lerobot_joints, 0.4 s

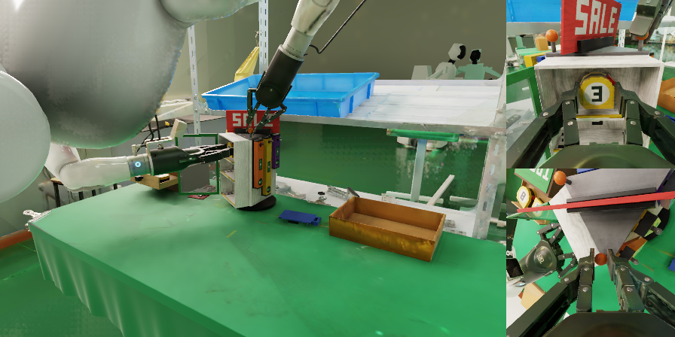R joints 141 -56 -108 79 -49 -64 104, 400 -33 254, 4 51 -86, 38 -80 -46, 16. L joints -41 50 95 -77 -66 71 121, 400 41 185, 82 -57 7, -57 -82 -1, 43. Camera -435 -534 422, 82 49 -28, 51 -86 0
{"right_j1.pos": 140.9, "right_j2.pos": -55.9, "right_j3.pos": -108.4, "right_j4.pos": 79.0, "right_j5.pos": -49.2, "right_j6.pos": -64.3, "right_j7.pos": 103.6, "right_grip.pos": 17, "left_j1.pos": -40.9, "left_j2.pos": 49.5, "left_j3.pos": 95.1, "left_j4.pos": -76.5, "left_j5.pos": -65.7, "left_j6.pos": 71.4, "left_j7.pos": 121.4, "left_grip.pos": 45}

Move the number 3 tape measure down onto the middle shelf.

{"right_j1.pos": 140.9, "right_j2.pos": -55.9, "right_j3.pos": -108.4, "right_j4.pos": 79.0, "right_j5.pos": -49.2, "right_j6.pos": -64.3, "right_j7.pos": 103.6, "right_grip.pos": 16, "left_j1.pos": -37.4, "left_j2.pos": 47.0, "left_j3.pos": 96.0, "left_j4.pos": -75.8, "left_j5.pos": -63.4, "left_j6.pos": 76.2, "left_j7.pos": 120.2, "left_grip.pos": 31}
